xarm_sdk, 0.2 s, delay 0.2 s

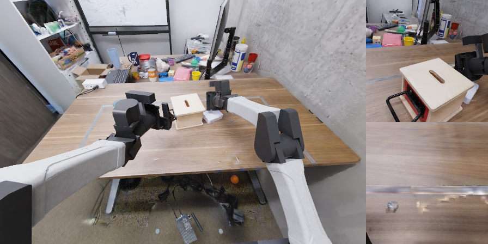R 664 -175 22, 81 0 -58, 1 -100 0, 49. L 472 89 158, 85 -48 -20, -46 -87 15, 72. Camera 71 42 542, 69 -5 -73, -8 -100 -1
right.set_servo_cartesian([663.7, -175.5, 22.0, 179.7, -54.5, 0.6])
right.set_gripper_position(568)
left.set_servo_cartesian([472.1, 89.5, 157.6, 143.3, -75.7, 7.9])
left.set_gripper_position(821)

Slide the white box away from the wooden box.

right.set_servo_cartesian([575.6, -181.9, 25.6, 179.4, -42.1, 6.3])
right.set_gripper_position(577)
left.set_servo_cartesian([365.0, 1.4, 142.5, 101.9, -53.7, 55.8])
left.set_gripper_position(838)
